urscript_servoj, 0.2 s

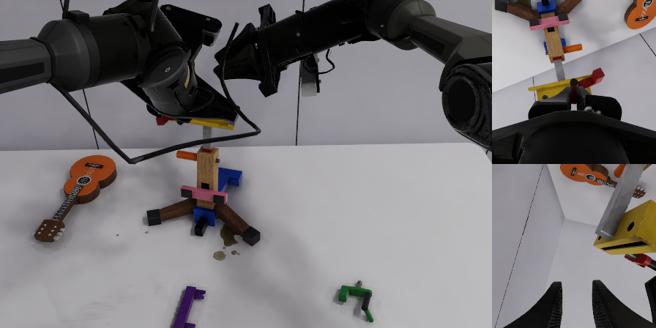R joints 11 123 -113 63 64 76, 490 -26 264, 21 87 -45, -96 9 -26, 22. L joints -45 105 -89 34 46 -33, 414 33 241, 65 -8 -76, 37 90 22, 6. Camera -181 -3 618, 78 -6 -62, -8 -100 0
servoj([0.1981, 2.1549, -1.9677, 1.0958, 1.1178, 1.3212]) # right
rq_move(199) # right
servoj([-0.7771, 1.8341, -1.5521, 0.5897, 0.8114, -0.5829]) # left
rq_move(241) # left

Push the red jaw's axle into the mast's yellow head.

servoj([-0.7753, 1.8421, -1.5595, 0.5888, 0.8080, -0.5821]) # left
rq_move(255) # left
